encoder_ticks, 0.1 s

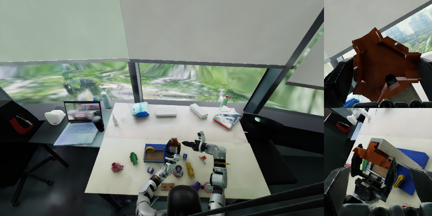R joints -83 -36 8 51 52 77 37, 410 -60 212, 42 81 -40, 42 -57 -70, 70. L joints -50 15 -45 36 3 -16 41, 432 6 180, 87 -23 43, 2 -86 -51, 68. Camera -73 66 1016, 70 4 -71, 6 -100 0
1107,1633,2137,2632,2635,2920,2464,70,1475,2223,1541,2459,2079,1860,2510,68

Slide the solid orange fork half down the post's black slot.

1107,1633,2137,2632,2635,2920,2464,70,1476,2208,1537,2512,2086,1829,2520,27
